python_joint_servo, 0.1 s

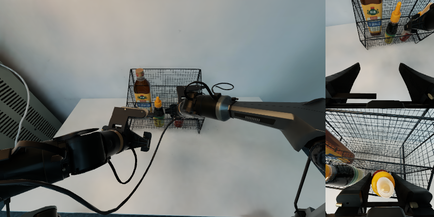R joints 39 106 -72 -42 35 65, 402 -52 134, 61 7 -79, 11 -99 0, 49. L joints -54 69 -43 37 44 -67, 240 127 188, 61 -9 -79, -17 -98 -2, 99. Camera 14 14 555, 69 2 -72, 1 -100 -2
right.servo_j([0.676, 1.854, -1.264, -0.741, 0.602, 1.139])
right.gripper.move(0.049)
left.servo_j([-0.947, 1.205, -0.745, 0.649, 0.774, -1.171])
left.gripper.move(0.099)

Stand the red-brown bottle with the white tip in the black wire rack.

right.servo_j([0.675, 1.860, -1.257, -0.740, 0.604, 1.135])
right.gripper.move(0.014)
left.gripper.move(0.100)
